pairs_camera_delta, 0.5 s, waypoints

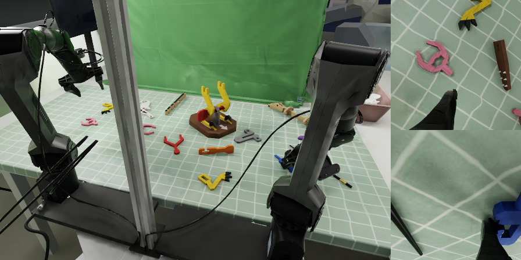R 301 106 796, -23 49 84, -88 26 -39, 34. L -383 -151 908, 4 45 89, 94 -32 11, 79. Camera 531, 0 -84 -54

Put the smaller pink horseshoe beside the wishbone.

R: grip=-1 | L: position x=-36 y=+52 z=+69 rotation rx=-16.5 ry=-28.0 rz=-19.9 grip=+1
